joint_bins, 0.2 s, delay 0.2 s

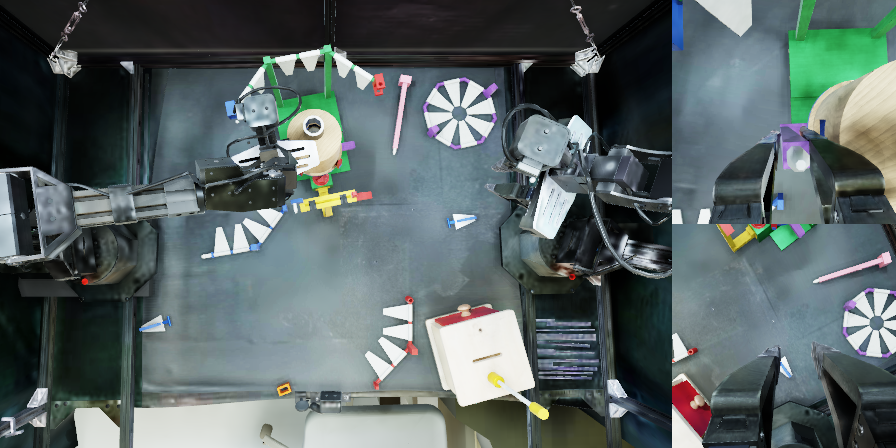R joints -23 -42 28 -1 72 2, 95 -244 301, 22 47 -85, 91 -41 1, 24. L joints 12 13 11 35 71 -104, 189 105 128, 53 10 -84, 20 -98 1, 15. Camera -20 6 857, 9 -2 -100, -1 -100 2

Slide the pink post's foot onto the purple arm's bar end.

127 136 128 123 126 117 97 128 128 128 128 127 127 56
